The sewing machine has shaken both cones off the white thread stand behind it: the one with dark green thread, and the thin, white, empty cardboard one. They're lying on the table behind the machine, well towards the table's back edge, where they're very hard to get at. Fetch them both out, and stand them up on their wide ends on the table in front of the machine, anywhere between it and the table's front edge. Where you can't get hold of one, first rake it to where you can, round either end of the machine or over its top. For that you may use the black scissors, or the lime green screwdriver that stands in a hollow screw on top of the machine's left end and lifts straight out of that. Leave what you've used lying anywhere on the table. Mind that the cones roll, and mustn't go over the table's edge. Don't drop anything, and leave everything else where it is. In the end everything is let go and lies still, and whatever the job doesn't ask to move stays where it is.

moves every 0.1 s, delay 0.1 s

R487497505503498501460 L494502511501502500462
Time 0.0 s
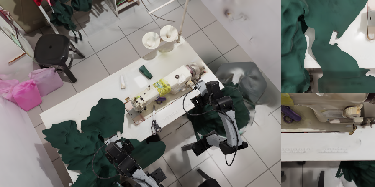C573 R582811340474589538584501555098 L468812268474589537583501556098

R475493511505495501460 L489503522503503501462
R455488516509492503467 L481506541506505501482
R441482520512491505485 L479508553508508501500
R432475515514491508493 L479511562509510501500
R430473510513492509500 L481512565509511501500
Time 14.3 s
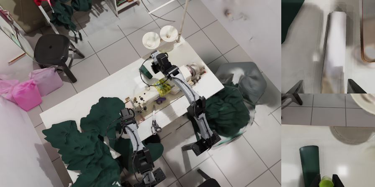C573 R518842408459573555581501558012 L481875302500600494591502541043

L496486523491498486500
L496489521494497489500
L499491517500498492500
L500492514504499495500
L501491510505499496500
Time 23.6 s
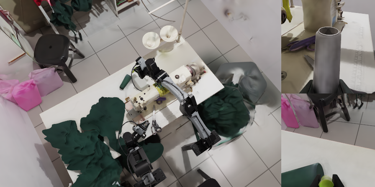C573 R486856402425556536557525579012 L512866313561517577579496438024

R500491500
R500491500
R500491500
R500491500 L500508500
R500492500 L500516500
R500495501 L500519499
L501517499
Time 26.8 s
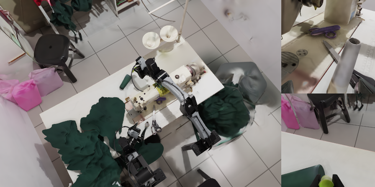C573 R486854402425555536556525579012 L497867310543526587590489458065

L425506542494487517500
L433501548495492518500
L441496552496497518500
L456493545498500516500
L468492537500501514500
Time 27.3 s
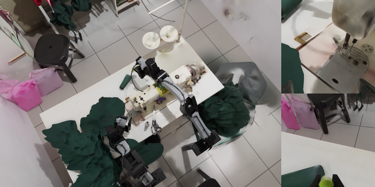C573 R486854402425555536556524579012 L472871328529542586595497470065

L479493530501502511500
L484495529500502509500
L486494541500504508500
L484493553499504508500
L487491568501504508500
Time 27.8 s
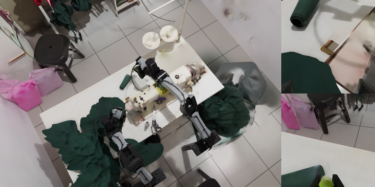C573 R486854402425555536556524579012 L465871342527548583595502467065

L491490575502504508500
L497491571502503506500
L501492563503501504500
L502492546503500503500
L501493533
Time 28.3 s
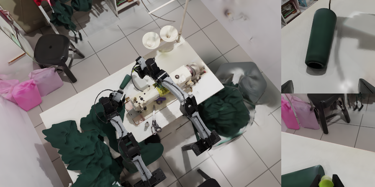C573 R486854402425555536556524579012 L464870369528548583592510463065

L499494518
L497494509
L497494504
L497494504
L498494504
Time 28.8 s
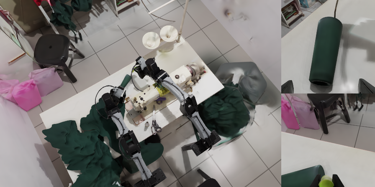C573 R486854402425555536556524579012 L465870373527548583593510464065

L498494504
L499496502
L499498501
hold
hold
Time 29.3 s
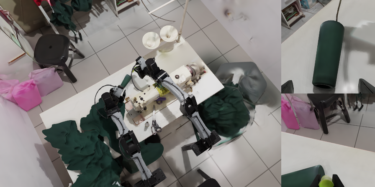C573 R486854402425555536556524579012 L464869374527548584593511464065

hold
hold
R506498507500505499490 L503507507
R512496513501511498490 L505515514
R512482511507510496490 L508523520
R510467507512506495490 L511527523
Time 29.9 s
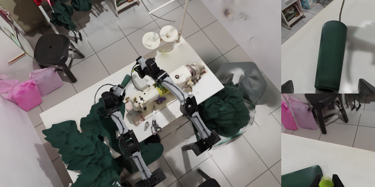C573 R487854404428556540561523576012 L464873377527548584593511464065

R514450508517504494490 L510521520
R519441508520503493490 L507513516
R535448517515506493490 L504507514
R550461525509510494490 L502504513
R563476532503514495490 L503506511
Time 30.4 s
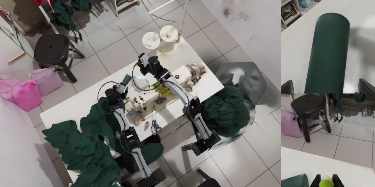C573 R495835407433551554565506576012 L467880384528547584592511463065

R574487538500518495490 L504509510
R577491535498518495490 L504507506
R574489528497518496490 L503504503
R572485522497517498490 L502501502
R572483519497518499490
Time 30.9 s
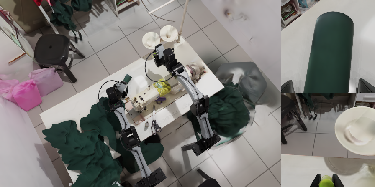C573 R525830421450556566581503558012 L468882386528548583593510463065

R575484515496518499490 L501500501500500500493
R576486513496519499490 L501501501500500500493
R577489509495519499490 L501502501500500500486
R577491505494519500490 L501501500500500500486
R578493500494519500490 L501500500500500500486
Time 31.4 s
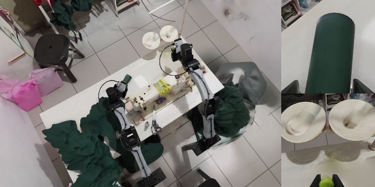C573 R556824426467560573593505537012 L468882386527548584593511464047

R578494497493519500490 L501500500500500500486
R577497490492520501490 L500500500500500500486
R575500486491520502490 L500500500500500500486
R573506478488520503490 L499491497500500500486
R571510473486521504490 L498482494500500500493
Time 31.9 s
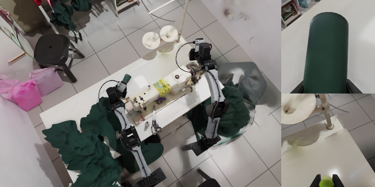C573 R587822422485568571599509512012 L468882386527548584593511464037

R566517466484521507490 L497473491500500500493
R560521462482521508490 L497464489500500500493
R548524461482519510490 L497461490
R537524464484518510490 L497458493503501501490
R522520472487513509490 L496460495504501502490
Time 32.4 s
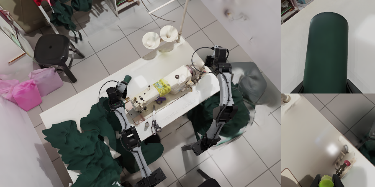C573 R612830406497583555597516481012 L469881384528551581593507463037

R513516479490510508490 L495463496505501502490
R510517480490509509490 L495466497505501502490
R511520476488510510490 L495468497505501502490
R513530465483515514490 L495468497505501502490
R513538457479519517490 L495468497505501502490
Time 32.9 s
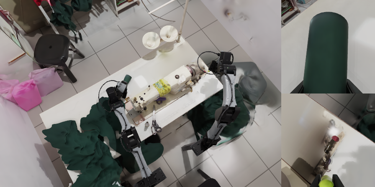C573 R617837395495591542591521465012 L470879384528551581593507463037

R508545453476524522490 L495469498505501502490
R503547455475527524490 L496475499504501502490
R496542461477527524490 L499486499
R491536468480526523490 L502499499
R490526478485522519490 L503506499
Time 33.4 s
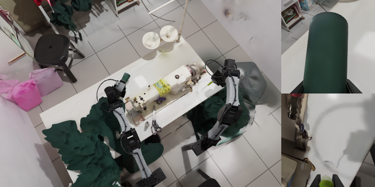C573 R619853377480597516568526431012 L468869384528547584592511463037

R490521483487518516490 L502507499
R489521483486519517490 L502505500
R487526479483523520490 L501504500
R484531475478528524490 L501504500
R482532475476532526490 L501504500
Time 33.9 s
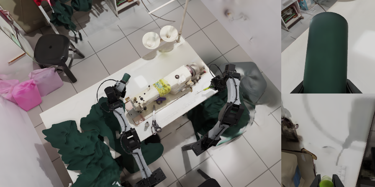C573 R615860370464593508542524412012 L468870383528548583592511463037

R480530478475533526490 L501503501
R479530480474533526490 L501503501
R482524486478527522490 L501503501
R485519490482521518490 L501503501
R490513496488513512490 L501503501
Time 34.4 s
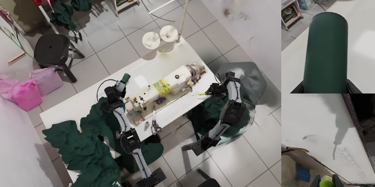C573 R609867363443582503504506400012 L468870383528548583592510463037

R494510498492508508490 L501503501
R496510499494505506490 L500503500
R498510498494503505490 L500503500
R498510498495502505490 L500502500
R499510498495502504490 L500503500
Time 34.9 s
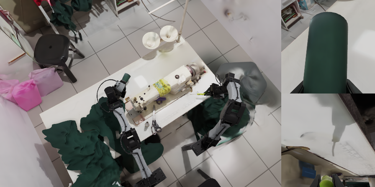C573 R608868363440580504498503400012 L468870383528548583592510463037

R499508498496502503490 L499502500
R499504499498501502490 L499503500
L500502500
L500502500
L500502500
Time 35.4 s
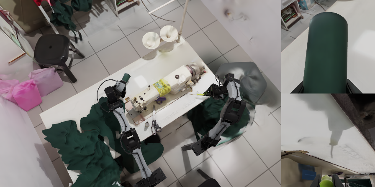C573 R608870363437578502496500400012 L468870383528548583592510463037

L500502500
L500502500
R500511500 L495491494496495502490
R500521500 L490480488493491504490
R500526499 L484461476487484508490
R500524498 L477432469487479513490
R500518499 L475408462489478519490
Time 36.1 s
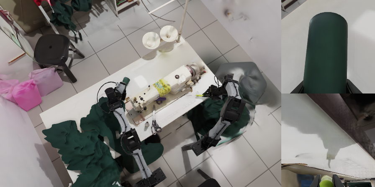C573 R607877363437578502496499400012 L466873374519565573596504471037

R500513500 L476403455489479522490
R500507500 L483418446486481522490
R500503501 L489435441484484522490
R501502500500499499526 L495446437482488523490
R501502500500499499526 L499450433481491523490
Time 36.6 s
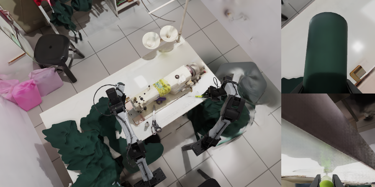C573 R607880362437577502496499400018 L462846351490582556597520487037

R501502501501499499518 L504452431480495524490
L507453430480499524490
R504489501 L513459429478506524490
R506478500 L518464429476511523490
R514466504503501497500 L524472433473518522490
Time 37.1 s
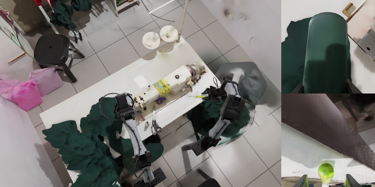C573 R607879361436577499496495400036 L469832322473592528590534474036

R522457512509502495500 L529477438472524520490
R534450518515505492500 L529482453476527518490
R543445522520508490500 L527485465481528515490
R544448522520508489500 L519487477487524512490
R540452519518507490500 L514488483490520509490
